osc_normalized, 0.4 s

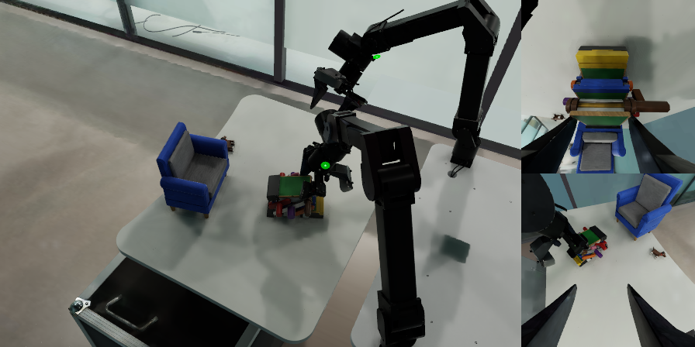R 373 -169 189, 25 73 -64, 95 -32 0, 74. L 342 15 92, 36 16 -92, -40 91 0, 72. Camera 58 757 1024, 32 -58 -75, -88 -48 0

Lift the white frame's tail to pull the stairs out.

[0.000, 0.000, 0.000, 0.000, 0.000, 0.000, -0.57, 0.110, 0.051, 0.118, 0.044, -0.089, -0.007, -0.46]
